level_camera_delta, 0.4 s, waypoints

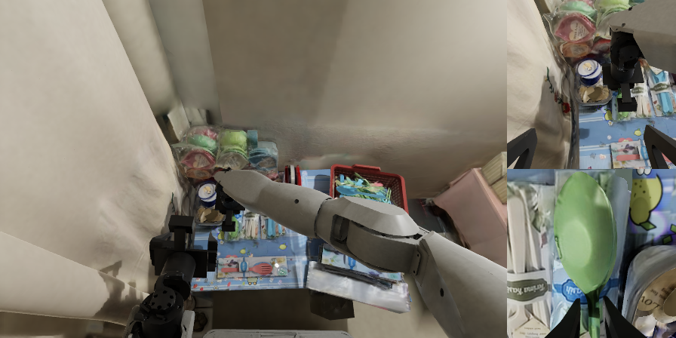R -91 846 389, 0 100 0, -100 0 3, 18. L -156 560 197, -4 58 82, 99 12 -3, 88. Base. Camera 889, -2 83 56, 100 2 0

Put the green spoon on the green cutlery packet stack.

R499504498500499501515 L500500500
